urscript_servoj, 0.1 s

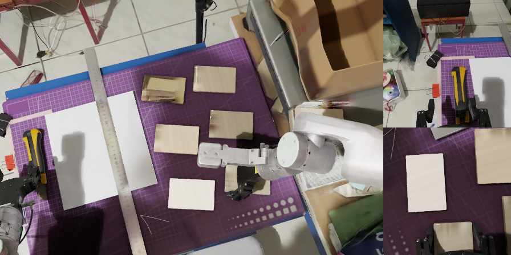R joints 76 62 -106 -118 56 43 15, 322 -134 25, 12 39 -91, 95 -31 0, 69. L joints 13 16 -12 -130 -27 68 9, 424 308 89, 77 4 -64, 4 -100 -1, 58. Camera 164 -1 961, 29 -7 -95, -24 -97 0
servoj([1.3286, 1.0778, -1.8421, -2.0593, 0.9715, 0.7426, 0.2600]) # right
rq_move(5) # right
servoj([0.2315, 0.2849, -0.2173, -2.2607, -0.4793, 1.1847, 0.1522]) # left
rq_move(42) # left

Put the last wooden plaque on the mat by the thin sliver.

servoj([1.3493, 1.0917, -1.8288, -2.0801, 0.9822, 0.7668, 0.2748]) # right
rq_move(0) # right
rq_move(39) # left
